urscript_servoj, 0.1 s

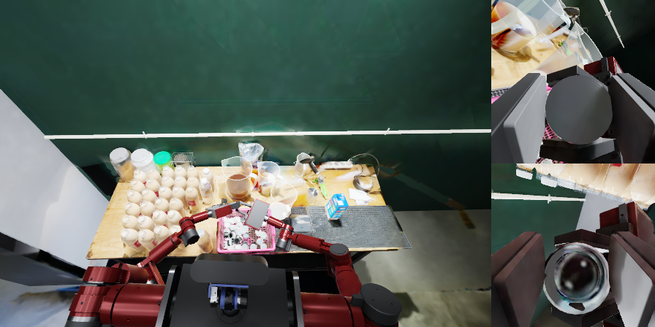R joints 147 -84 -15 57 57 35 -5, 488 12 238, 37 93 6, -89 37 -26, 36. L joints -99 -92 140 -101 -17 32 -41, 489 33 258, 52 -82 -24, -42 -49 77, 35. Camera -64 -32 1269, 64 2 -77, 5 -100 1
servoj([2.5671, -1.4601, -0.2628, 1.0035, 1.0010, 0.6164, -0.0906]) # right
rq_move(137) # right
servoj([-1.7203, -1.6068, 2.4453, -1.7628, -0.3036, 0.5652, -0.7076]) # left
rq_move(139) # left

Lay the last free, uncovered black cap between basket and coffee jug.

rq_move(90) # right
rq_move(156) # left
